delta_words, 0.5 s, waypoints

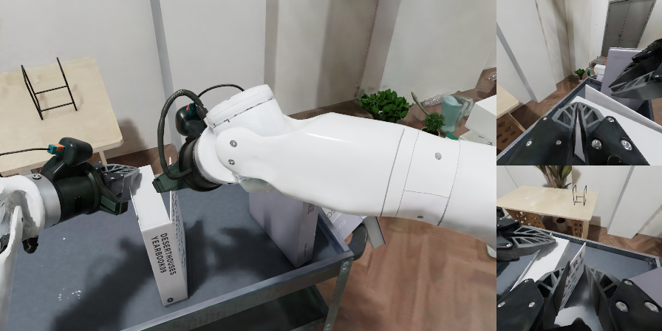R -112 445 472, -47 71 53, 77 3 64, 24. L -192 452 475, 53 39 75, 82 0 -58, 0. Camera 676, 0 67 74, 100 0 0

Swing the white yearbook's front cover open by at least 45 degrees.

R left 10 up 6 away 1 cw 7 open 1 L left 3 down 8 near 1 tipnear 1
